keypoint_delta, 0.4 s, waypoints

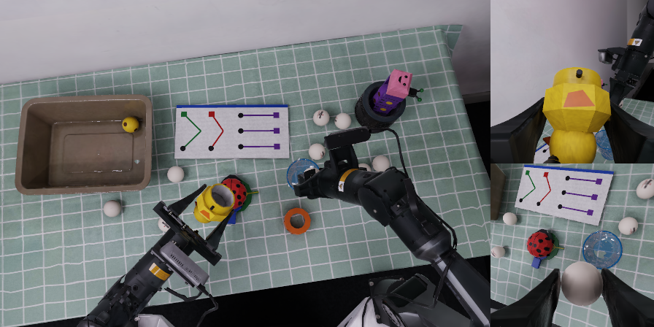R 132 800 160, -33 90 27, 92 25 29, 39. L -55 717 95, 68 -12 72, 73 15 -67, 58. Camera 1002, 0 97 23, 100 0 0

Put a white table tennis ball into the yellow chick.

R423388479455456509436481502 L500500500493499506508502493
